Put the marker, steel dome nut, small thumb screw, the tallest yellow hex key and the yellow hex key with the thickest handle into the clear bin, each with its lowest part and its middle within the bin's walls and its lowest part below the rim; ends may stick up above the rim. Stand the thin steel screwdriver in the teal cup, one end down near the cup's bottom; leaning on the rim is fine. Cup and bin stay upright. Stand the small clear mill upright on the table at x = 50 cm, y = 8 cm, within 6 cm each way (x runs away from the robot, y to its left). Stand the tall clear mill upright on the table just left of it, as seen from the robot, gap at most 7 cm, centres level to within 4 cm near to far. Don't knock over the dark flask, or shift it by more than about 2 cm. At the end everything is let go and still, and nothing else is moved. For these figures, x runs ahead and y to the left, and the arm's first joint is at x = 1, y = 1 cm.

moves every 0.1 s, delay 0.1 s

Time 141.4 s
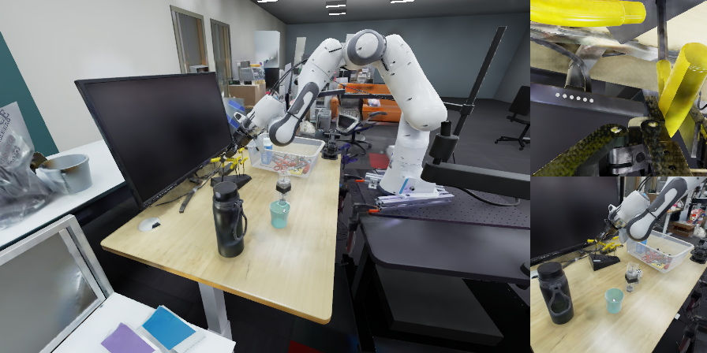C529 R450600466432573496506500400017e585496470

R508477497
R509477497
R509476497
R510475497
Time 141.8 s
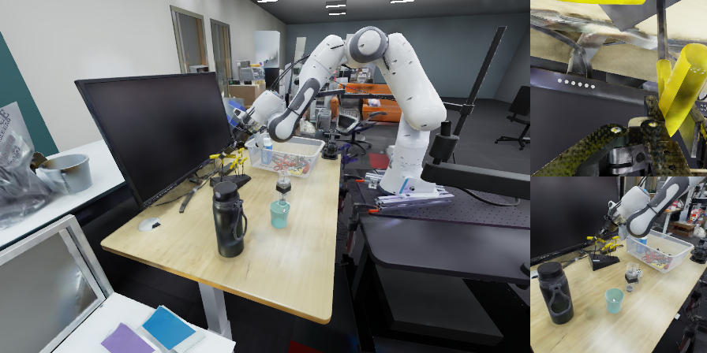C529 R449596466432573496506500400017e586494470

R510474496
R510475496
R510476496
R511476497
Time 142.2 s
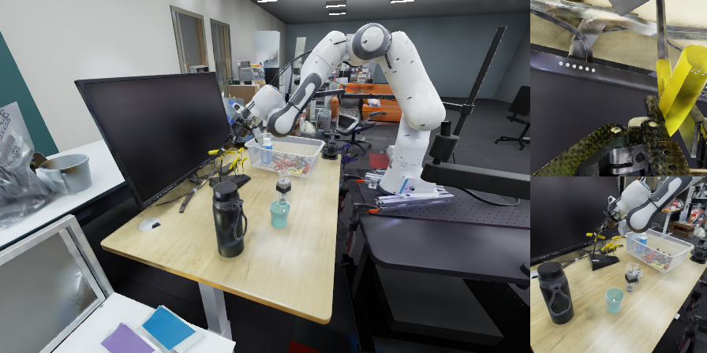C529 R449590466431573495506499400017e588491471

R511475498501500497490
R513463500502500496490
R515451502503500496490
R526438508506501494490
